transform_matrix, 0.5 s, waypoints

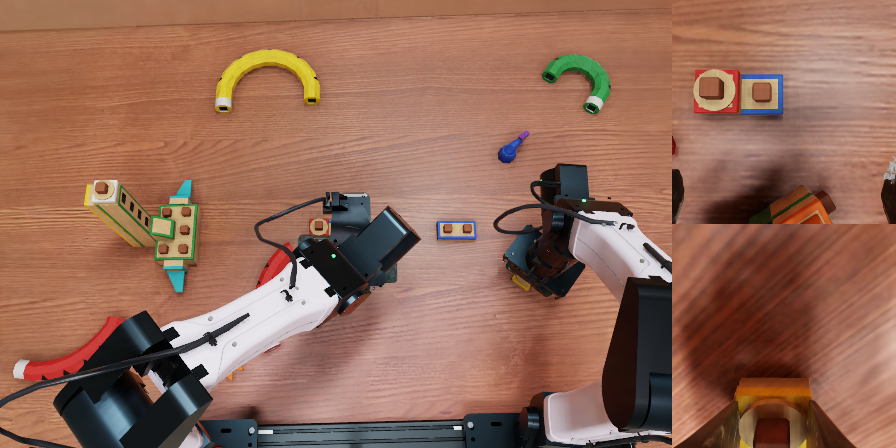R 244 -275 18, 0 0 -100, -66 -76 0, 30. L 274 11 87, 49 -3 -87, -3 -100 2, 91. Camera 19 24 908, 34 1 -94, -2 -100 -1
right matrix: 0.755 -0.656 -0.003 0.244 -0.656 -0.755 0.001 -0.275 -0.003 0.001 -1.000 0.018; gripper: 0.030
left matrix: 0.871 -0.028 0.491 0.274 -0.014 -0.999 -0.032 0.011 0.492 0.022 -0.870 0.087; gripper: 0.091

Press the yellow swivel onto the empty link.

right matrix: 0.757 -0.652 0.046 0.255 -0.652 -0.758 -0.005 -0.277 0.038 -0.026 -0.999 0.052; gripper: 0.000
left matrix: 0.852 -0.120 0.509 0.275 -0.085 -0.992 -0.092 0.006 0.516 0.035 -0.856 0.086; gripper: 0.092
